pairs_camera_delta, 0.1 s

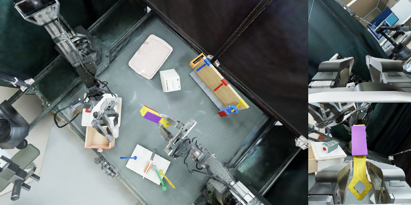R 23 62 636, -75 -63 19, 59 -77 -22, 22. L -131 111 556, 40 81 -43, -55 58 60, 24. Camera 885, 0 -14 -99

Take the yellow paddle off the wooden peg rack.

R: position x=+4 y=-7 z=-19 rotation rx=-1.1 ry=-11.7 rz=+2.8 grip=-22 | L: position x=+2 y=-2 z=+1 rotation rx=-0.5 ry=-0.3 rz=-0.1 grip=+3
